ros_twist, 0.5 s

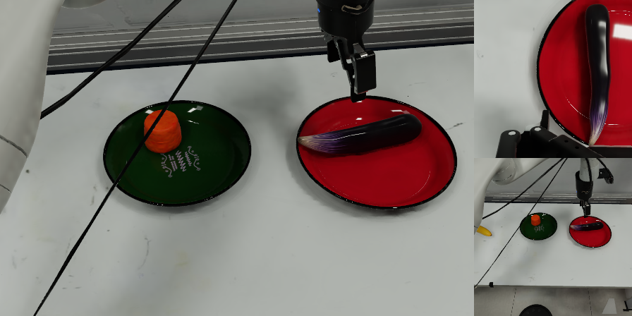R 693 -59 138, 14 -10 -98, -80 -60 -5, 91. Camera -21 -176 704, 64 26 -72, 38 -92 0

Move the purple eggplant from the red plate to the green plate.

twist: {linear: {x: 0.014, y: -0.047, z: 0.008}, angular: {x: 0.07, y: -0.03, z: 0.05}}
gripper: {position: 0.091}
